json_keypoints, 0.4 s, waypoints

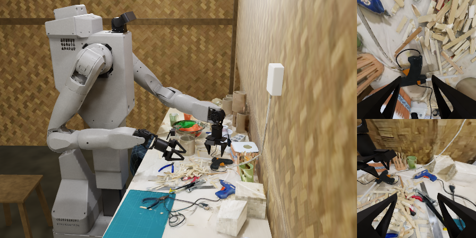R 449 -260 150, 93 -3 -37, -2 -100 4, 89. L 611 -91 83, -2 -9 -100, -95 32 -1, 67. Camera 582 -1752 883, -10 93 -34, 99 10 0
{"right": {"points": [337.9, -256.2, 194.8, 450.2, -205.4, 147.9, 448.0, -314.7, 151.9]}, "left": {"points": [613.5, -80.8, 202.1, 569.8, -77.4, 82.3, 651.8, -105.5, 82.9]}}

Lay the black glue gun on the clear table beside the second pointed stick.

{"right": {"points": [337.9, -256.2, 194.8, 450.2, -205.6, 147.9, 448.0, -314.5, 151.9]}, "left": {"points": [619.0, -85.7, 149.1, 574.7, -78.6, 29.5, 656.2, -110.9, 29.5]}}
